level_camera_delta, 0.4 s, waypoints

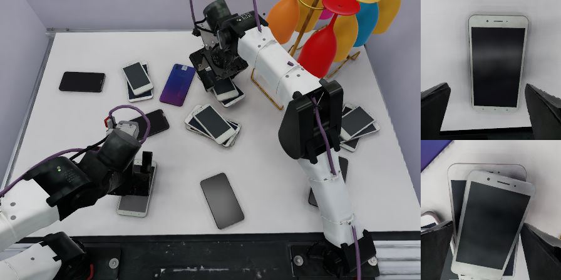R 30 636 492, -24 91 33, 83 2 56, 77. L -201 635 187, 1 88 48, 100 3 -8, 89. Camera 704, 1 91 42, 100 -1 0

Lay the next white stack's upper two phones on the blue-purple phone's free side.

R506519521507500502459 L510507500500503497501
